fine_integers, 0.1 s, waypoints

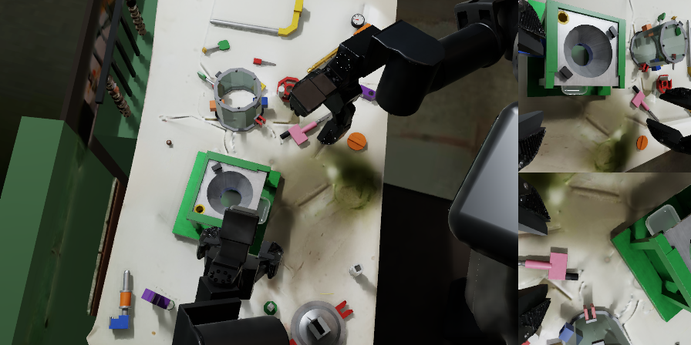R 313 -235 67, 23 23 -95, 81 -58 5, 59. L 372 34 142, 0 -57 -82, -100 0 0, 65. Camera 304 198 1105, 8 -29 -96, -97 -26 0
31286,-23523,6725,-26608,-13895,-4774,5857,37225,3389,14195,18776,-18753,5873,6506

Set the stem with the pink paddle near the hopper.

32019,-23991,6179,-27206,-12919,-3950,5941,37229,3376,14181,18715,-18772,5916,6548
